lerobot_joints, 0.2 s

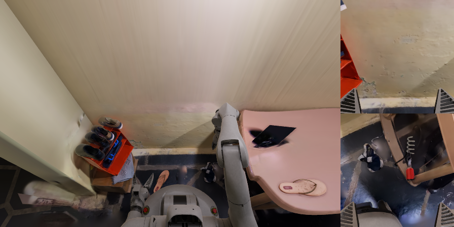R joints 100 15 162 -85 -128 -66 -42, 450 -290 686, -9 -23 -97, -47 -85 25, 119. L joints 127 -18 -6 -163 5 16 -20, 338 255 548, 93 -1 -36, 0 -100 1, 118. Camera -60 32 1655, 66 3 -75, 2 -100 -3
{"right_j1.pos": 100.1, "right_j2.pos": 14.6, "right_j3.pos": 161.9, "right_j4.pos": -85.0, "right_j5.pos": -127.6, "right_j6.pos": -66.1, "right_j7.pos": -42.4, "right_grip.pos": 99, "left_j1.pos": 126.7, "left_j2.pos": -18.0, "left_j3.pos": -5.6, "left_j4.pos": -163.2, "left_j5.pos": 4.7, "left_j6.pos": 15.7, "left_j7.pos": -20.1, "left_grip.pos": 99}

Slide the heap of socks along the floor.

{"right_j1.pos": 92.4, "right_j2.pos": 14.2, "right_j3.pos": 160.5, "right_j4.pos": -84.1, "right_j5.pos": -130.2, "right_j6.pos": -57.9, "right_j7.pos": -35.7, "right_grip.pos": 100, "left_j1.pos": 126.7, "left_j2.pos": -18.0, "left_j3.pos": -5.6, "left_j4.pos": -163.2, "left_j5.pos": 4.7, "left_j6.pos": 15.7, "left_j7.pos": -20.1, "left_grip.pos": 99}
